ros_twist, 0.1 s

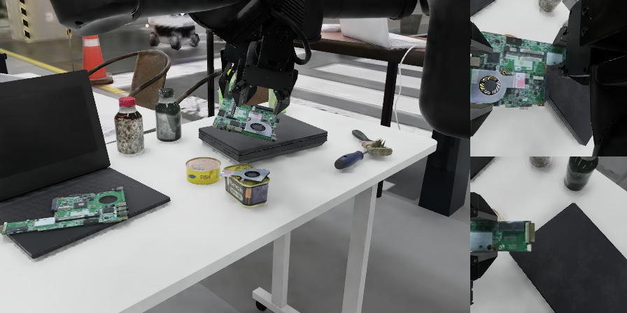R 506 -86 171, 27 1 -96, -74 -64 -21, 36. L 381 -25 187, 51 -30 -81, -70 -68 -20, 60. Camera -190 567 413, 68 -63 -37, -68 -73 0

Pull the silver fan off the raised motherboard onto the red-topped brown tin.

right_twist: {linear: {x: 0.000, y: 0.000, z: 0.000}, angular: {x: 0.00, y: 0.00, z: 0.00}}
right_gripper: {position: 0.020}
left_twist: {linear: {x: -0.002, y: -0.026, z: -0.009}, angular: {x: 0.03, y: -0.07, z: -0.08}}
left_gripper: {position: 0.061}
